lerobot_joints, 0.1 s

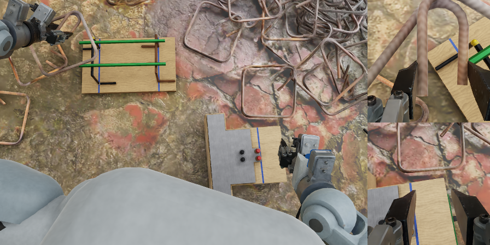R joints -67 14 -20 136 77 -16 45, 309 -209 266, 55 15 -82, 26 -96 0, 33. L joints 49 -10 21 -81 -71 17 12, 445 518 184, 52 -13 -84, -24 -97 1, 44. Camera 108 20 1174, 18 6 -98, 31 -95 0
{"right_j1.pos": -66.6, "right_j2.pos": 13.6, "right_j3.pos": -19.6, "right_j4.pos": 135.8, "right_j5.pos": 76.6, "right_j6.pos": -16.1, "right_j7.pos": 44.7, "right_grip.pos": 33, "left_j1.pos": 49.2, "left_j2.pos": -10.0, "left_j3.pos": 21.4, "left_j4.pos": -81.0, "left_j5.pos": -71.2, "left_j6.pos": 16.8, "left_j7.pos": 12.3, "left_grip.pos": 43}

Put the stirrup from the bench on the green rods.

{"right_j1.pos": -66.6, "right_j2.pos": 13.6, "right_j3.pos": -19.6, "right_j4.pos": 135.8, "right_j5.pos": 76.6, "right_j6.pos": -16.1, "right_j7.pos": 44.7, "right_grip.pos": 34, "left_j1.pos": 44.9, "left_j2.pos": -13.6, "left_j3.pos": 21.7, "left_j4.pos": -82.3, "left_j5.pos": -59.8, "left_j6.pos": 18.2, "left_j7.pos": 19.5, "left_grip.pos": 0}
